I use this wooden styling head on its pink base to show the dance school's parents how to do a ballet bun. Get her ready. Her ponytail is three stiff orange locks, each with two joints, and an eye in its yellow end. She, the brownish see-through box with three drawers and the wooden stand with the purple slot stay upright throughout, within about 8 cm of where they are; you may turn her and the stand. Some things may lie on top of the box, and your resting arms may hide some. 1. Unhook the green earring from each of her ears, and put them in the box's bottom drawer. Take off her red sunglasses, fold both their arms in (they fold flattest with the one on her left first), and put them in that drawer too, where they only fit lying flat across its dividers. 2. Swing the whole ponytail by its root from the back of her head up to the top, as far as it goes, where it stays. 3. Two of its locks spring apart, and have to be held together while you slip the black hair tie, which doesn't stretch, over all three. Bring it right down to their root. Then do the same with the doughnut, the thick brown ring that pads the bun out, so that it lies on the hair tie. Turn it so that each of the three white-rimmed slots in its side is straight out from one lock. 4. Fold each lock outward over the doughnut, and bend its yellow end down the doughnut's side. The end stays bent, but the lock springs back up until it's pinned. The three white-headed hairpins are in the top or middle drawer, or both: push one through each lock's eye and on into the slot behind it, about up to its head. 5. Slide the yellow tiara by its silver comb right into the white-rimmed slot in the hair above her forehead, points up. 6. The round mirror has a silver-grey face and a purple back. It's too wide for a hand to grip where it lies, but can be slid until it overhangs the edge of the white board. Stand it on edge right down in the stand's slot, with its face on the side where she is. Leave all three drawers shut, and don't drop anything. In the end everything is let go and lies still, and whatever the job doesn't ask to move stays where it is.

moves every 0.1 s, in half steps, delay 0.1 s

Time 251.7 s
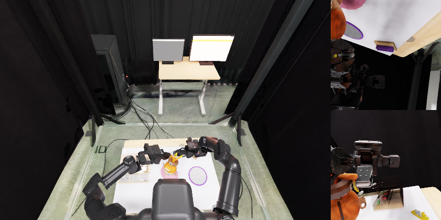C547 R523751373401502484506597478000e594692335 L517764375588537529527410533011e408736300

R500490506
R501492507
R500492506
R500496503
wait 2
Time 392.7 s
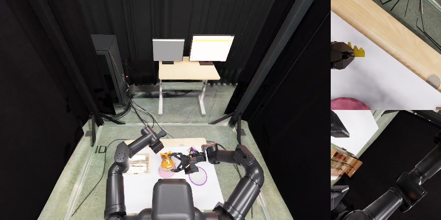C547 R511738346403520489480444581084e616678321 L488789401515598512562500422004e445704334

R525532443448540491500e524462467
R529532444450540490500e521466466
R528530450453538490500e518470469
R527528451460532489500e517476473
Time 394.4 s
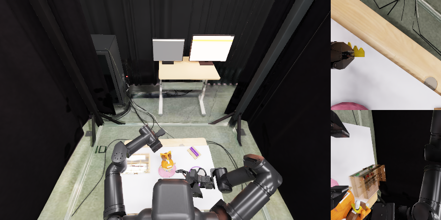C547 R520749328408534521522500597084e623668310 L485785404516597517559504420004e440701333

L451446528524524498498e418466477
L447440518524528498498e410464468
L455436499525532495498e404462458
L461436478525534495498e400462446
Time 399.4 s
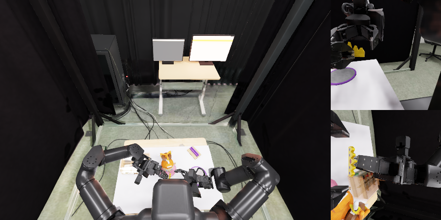C547 R517750329409534522523500597084e622669312 L512750329585534461466594508004e410685319

R479508502
R487506500
R490506501500498500496
R488506502
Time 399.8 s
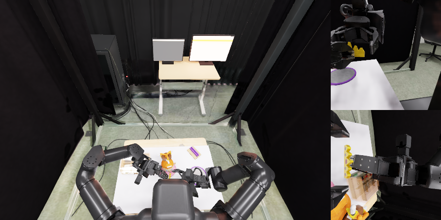C547 R514751329408534521523500597084e619671316 L512750329585534461466594508004e410685319

R486506502
R486506502
R486506502
R491504502502500499492
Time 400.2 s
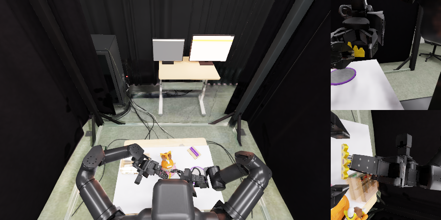C547 R512752330408534521523500597081e618672317 L512750329585534461466594508004e410685319

R496502498502500499492
R497500497500498500484
R497500497500498500484
R497500500500500500485
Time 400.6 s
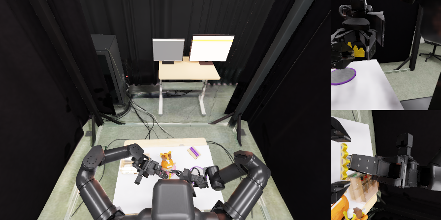C547 R511752330409535521523500597067e617673318 L512750329585534461466594508004e410685319

R498500501500500500492
R500498500500500500493
R500498500500500500493
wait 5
L499500498500500500520
L499500498500500500520
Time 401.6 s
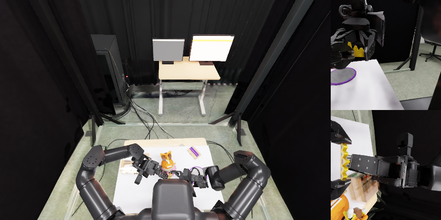C547 R511752330409535521523500597063e617673318 L512750329586534461467594508005e410685319

L500502500500500500516
L500502503501500502505
hold
hold
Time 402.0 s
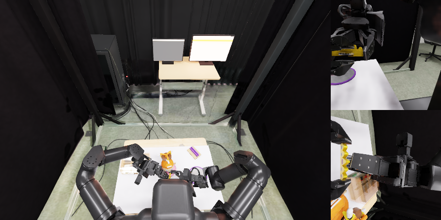C547 R511752330409535521523500597063e617672318 L512750329585534461466594508022e410685319

hold
L490496506
L479492510
L472492513
L472492513
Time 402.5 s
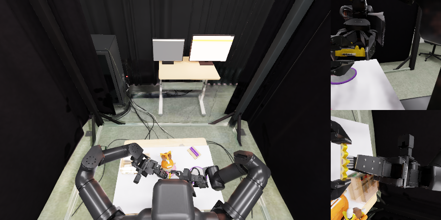C547 R511752330409535521523500597063e617672318 L509749330585534461466594509022e409684318

L472492513
L473492515
L479494512
L480496514505492496500
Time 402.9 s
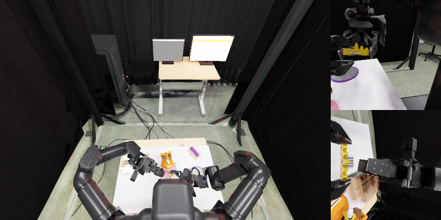C547 R511752330409535521523500597063e617672318 L504747333585534461466594509022e407683316

L477498516509486495500
L476498515512482495500
L482498510509488495500
L481500508510486494500
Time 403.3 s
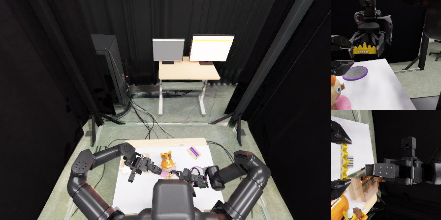C547 R511752330409535521523500597063e617672318 L500747337590534471468594511022e401684310

L480502517515482493500
L479502515513482494500
L480504514513482494500
L479504515515480493500
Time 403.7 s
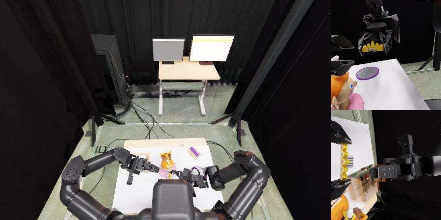C547 R511752330409535521523500597063e617672318 L496747340594532486471594517022e394687302

L481504511512482493500
L483504511512482493500
L480506514515480493500
L482506513513482494500
